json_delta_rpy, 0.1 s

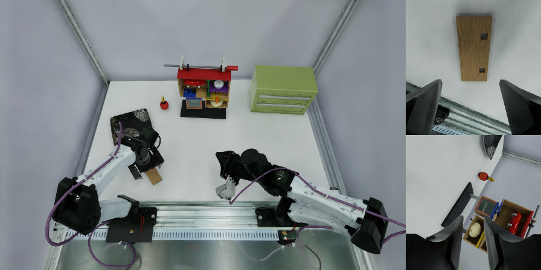R 182 -50 185, 36 78 -50, 15 48 86, 31. L 183 246 63, 21 15 -97, 58 -81 0, 81. Camera -174 2 951, 51 1 -86, 1 -100 -1

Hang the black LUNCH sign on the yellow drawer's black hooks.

{"right": {"grip": 0.33}, "left": {"position": {"x": 0.3, "y": 1.6, "z": -8.7}, "rotation": {"roll": 0.1, "pitch": 0.1, "yaw": 0.0}, "grip": 0.90}}
